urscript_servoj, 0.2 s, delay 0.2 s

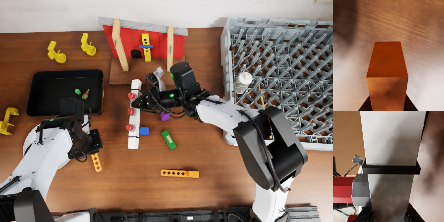R joints 29 118 69 13 -57 52, 354 112 123, -3 95 -32, 12 -31 -94, 24. L joints 6 86 46 -49 -1 -14, 235 270 42, 2 0 -100, 32 -95 1, 20. Camera 70 27 792, 36 -1 -93, -4 -100 0
servoj([0.5126, 2.0589, 1.2129, 0.2192, -0.9969, 0.9075]) # right
rq_move(190) # right
servoj([0.1040, 1.5034, 0.8087, -0.8479, -0.0092, -0.2364]) # left
rq_move(202) # left

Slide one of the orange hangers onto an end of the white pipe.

servoj([0.5590, 2.0906, 1.1827, 0.4662, -0.7690, 1.2254]) # right
rq_move(223) # right
servoj([0.2038, 1.3910, 0.8792, -0.8189, 0.0500, -0.0994]) # left
rq_move(234) # left
